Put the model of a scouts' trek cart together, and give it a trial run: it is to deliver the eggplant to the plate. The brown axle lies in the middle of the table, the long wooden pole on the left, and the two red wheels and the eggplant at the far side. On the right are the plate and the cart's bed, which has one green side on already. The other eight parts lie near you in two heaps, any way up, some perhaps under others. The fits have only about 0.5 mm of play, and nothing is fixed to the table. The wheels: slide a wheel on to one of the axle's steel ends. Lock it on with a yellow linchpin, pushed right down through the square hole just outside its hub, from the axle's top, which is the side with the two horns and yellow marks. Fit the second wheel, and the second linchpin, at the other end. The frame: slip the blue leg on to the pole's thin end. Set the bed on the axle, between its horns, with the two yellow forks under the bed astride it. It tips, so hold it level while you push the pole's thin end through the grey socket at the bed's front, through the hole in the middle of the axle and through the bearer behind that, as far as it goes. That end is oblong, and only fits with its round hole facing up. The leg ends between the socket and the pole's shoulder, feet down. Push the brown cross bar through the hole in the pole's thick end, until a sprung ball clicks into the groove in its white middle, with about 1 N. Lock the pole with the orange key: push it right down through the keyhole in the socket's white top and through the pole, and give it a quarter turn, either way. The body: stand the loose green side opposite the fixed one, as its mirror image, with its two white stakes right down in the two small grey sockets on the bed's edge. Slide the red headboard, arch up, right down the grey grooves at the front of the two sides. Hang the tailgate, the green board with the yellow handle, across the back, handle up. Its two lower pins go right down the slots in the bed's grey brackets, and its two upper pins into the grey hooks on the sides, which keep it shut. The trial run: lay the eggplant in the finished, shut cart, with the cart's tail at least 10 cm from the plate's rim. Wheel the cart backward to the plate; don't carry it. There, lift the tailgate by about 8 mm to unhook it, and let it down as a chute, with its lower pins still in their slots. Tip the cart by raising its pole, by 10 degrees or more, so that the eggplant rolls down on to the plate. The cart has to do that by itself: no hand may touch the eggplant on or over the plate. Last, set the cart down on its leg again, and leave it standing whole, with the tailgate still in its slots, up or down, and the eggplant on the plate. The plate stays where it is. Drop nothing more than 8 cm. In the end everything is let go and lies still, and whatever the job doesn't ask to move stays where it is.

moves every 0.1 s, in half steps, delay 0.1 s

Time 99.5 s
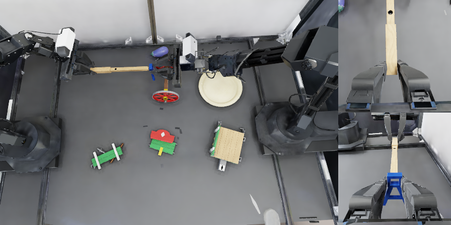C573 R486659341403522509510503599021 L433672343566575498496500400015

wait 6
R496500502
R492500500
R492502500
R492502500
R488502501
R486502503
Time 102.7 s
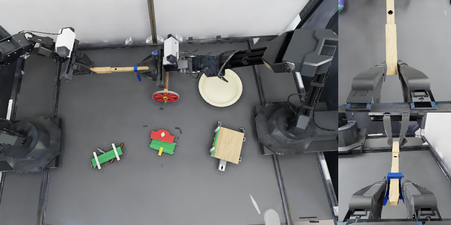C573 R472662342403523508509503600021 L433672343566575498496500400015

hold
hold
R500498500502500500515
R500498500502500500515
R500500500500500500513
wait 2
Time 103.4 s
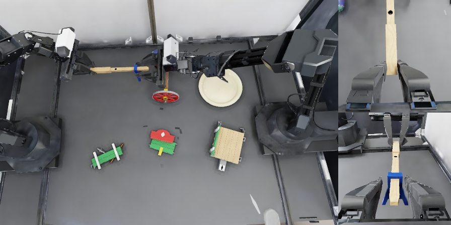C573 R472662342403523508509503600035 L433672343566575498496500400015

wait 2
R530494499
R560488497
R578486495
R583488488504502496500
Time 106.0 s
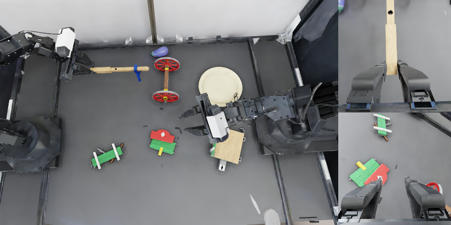C573 R510661288416554500473459587035 L433672344566575498496500400015

R555540444513480475500
R546536454511482478500
R544532452513478477500
R546530446515474475500
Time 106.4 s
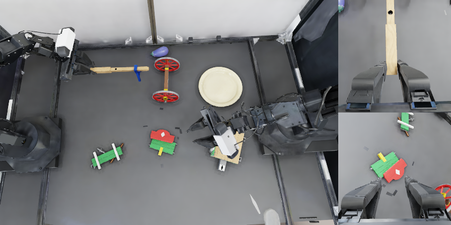C573 R517664278422562495459456580035 L433672344566575498496500400015

R553534438515470471500
R555534438513470469500
R554540446511472466500
R556544450512470462500
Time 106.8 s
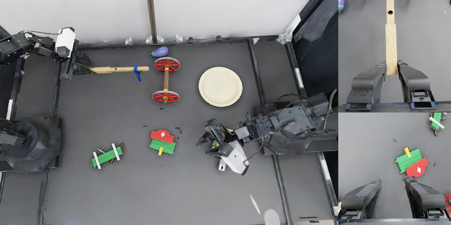C573 R526669267434575488438456565035 L433672344566575498496500400015

R558546459510470460500
R558546465508472460500
R557544470506476460500
R557546474506476458500
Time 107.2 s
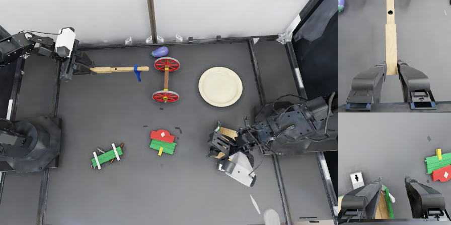C573 R535676260454587483420467550035 L433672344566575498496500400015

R539534486503486470500
R536532492501488472500
R536532496501488472500
R536534500501490470500
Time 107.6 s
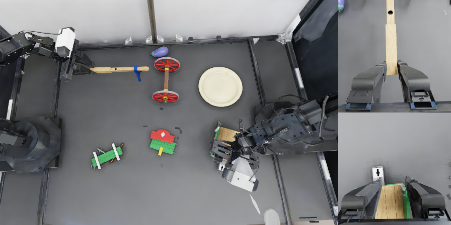C573 R542680257471594480410481539035 L433672344566575498496500400015

R524524503501496480500
R512522505501500486500
R510526504501500488500
R508528504501500488500
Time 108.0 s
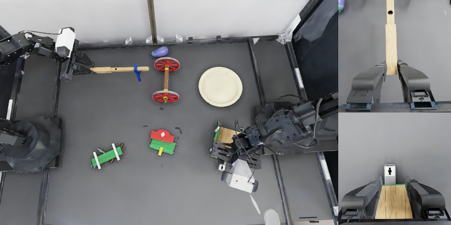C573 R546684256482596479407490535035 L433672344566575498496500400015

R508526506500500490500
R508526506500502490500
R510526506500502490500
R510526506500502490500
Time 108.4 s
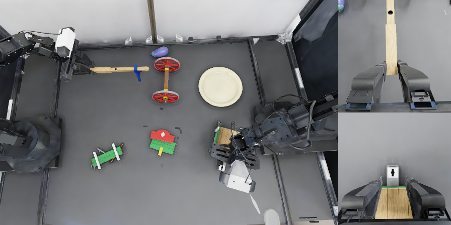C573 R546687255485597478406493534035 L433672344566575498496500400015

R508520506500502492500
R510516508500502494500
R508514510
R508514510502502494500
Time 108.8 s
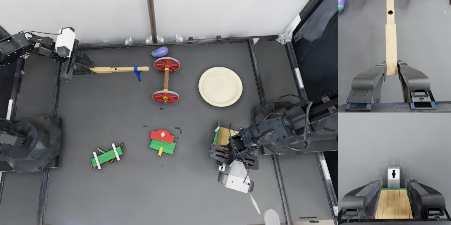C573 R546688255486596478406495534035 L433672344566575498496500400015

R512514511502502494500
R510512508502502494500
R510510508
R508510506
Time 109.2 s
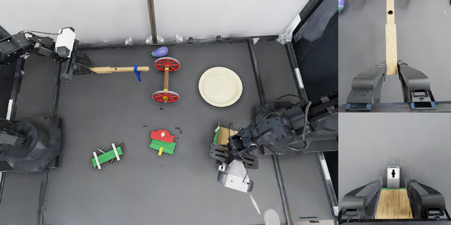C573 R547689256487597478406496534035 L433672344566575498496500400015

R506506504
R504504502
R502502500
hold
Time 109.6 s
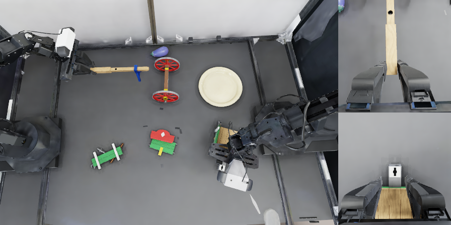C573 R547690256489597479406497534035 L433672344566575498496500400015

hold
R500512498
R500524496
R500524496
R498522496
R500520494
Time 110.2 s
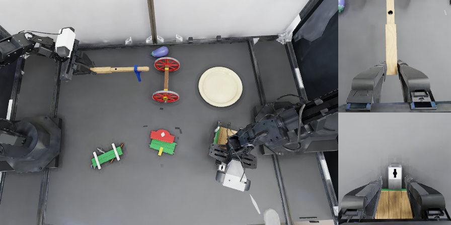C573 R547693256489597479406497535035 L433672344566575498496500400015

R500518494
R500514494
R500512494
R500514492
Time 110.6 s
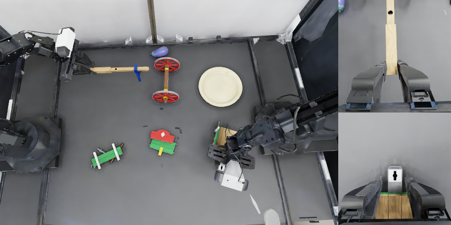C573 R547696256489597479406497535035 L433672344566575498496500400015

R502516492
R504514494
R508510494
R504502494
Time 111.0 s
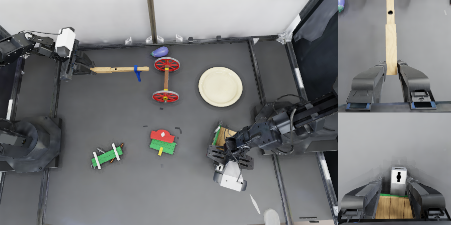C573 R547698256489597479407497536035 L433672344566575498496500400015

R502500494
R502500496
R504500494
R502500496
hold
